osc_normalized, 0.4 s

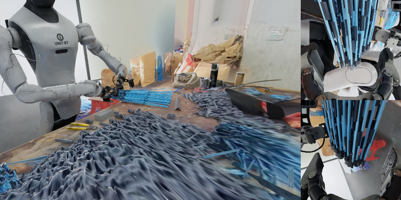R 135 312 42, -14 87 -48, 19 -45 -87, 102. L 100 418 46, 53 -71 -47, 22 -42 88, 93. Camera 1064 -462 473, -54 75 -37, 81 58 0

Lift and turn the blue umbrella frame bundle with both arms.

[-0.008, 0.015, -0.006, 0.021, 0.015, 0.002, -0.71, 0.058, 0.012, -0.008, -0.036, -0.026, 0.029, -0.56]
